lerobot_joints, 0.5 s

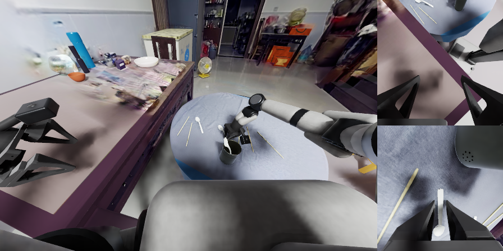R joints -43 42 -45 -84 -80 -75 -26, 468 -169 15, -6 23 -97, -25 94 23, 24. L joints -96 138 -87 -130 31 11 -78, 210 360 285, 27 -42 -86, -85 -53 0, 89. Torso joints 400. Base. Camera 63 62 531, 70 0 -71, 0 -100 0
{"right_j1.pos": -42.7, "right_j2.pos": 42.0, "right_j3.pos": -44.9, "right_j4.pos": -84.3, "right_j5.pos": -80.3, "right_j6.pos": -75.0, "right_j7.pos": -26.5, "right_grip.pos": 26, "left_j1.pos": -96.4, "left_j2.pos": 137.7, "left_j3.pos": -87.3, "left_j4.pos": -129.5, "left_j5.pos": 30.8, "left_j6.pos": 10.8, "left_j7.pos": -78.2, "left_grip.pos": 99, "t1.pos": 400.0, "forward.pos": 0.0, "left.pos": 0.0, "turn_left.pos": 0.0}

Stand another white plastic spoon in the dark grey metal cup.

{"right_j1.pos": -42.5, "right_j2.pos": 42.1, "right_j3.pos": -44.9, "right_j4.pos": -84.5, "right_j5.pos": -79.9, "right_j6.pos": -74.7, "right_j7.pos": -26.8, "right_grip.pos": 0, "left_j1.pos": -96.4, "left_j2.pos": 137.7, "left_j3.pos": -87.3, "left_j4.pos": -129.5, "left_j5.pos": 30.8, "left_j6.pos": 10.8, "left_j7.pos": -78.2, "left_grip.pos": 99, "t1.pos": 400.0, "forward.pos": 0.0, "left.pos": 0.0, "turn_left.pos": 0.0}
